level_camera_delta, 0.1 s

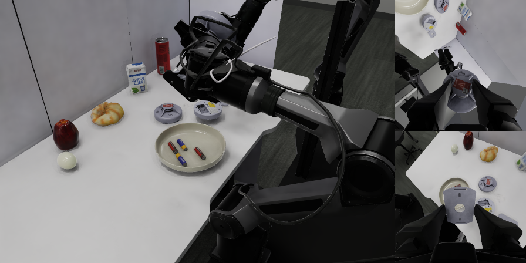R 58 411 859, -52 80 -29, -17 23 96, 60. L 18 269 660, 3 18 98, -74 -66 14, 42. Camera 651, 0 60 80, 100 1 0

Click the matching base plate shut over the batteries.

R495437464512457528485 L500500500500500500477
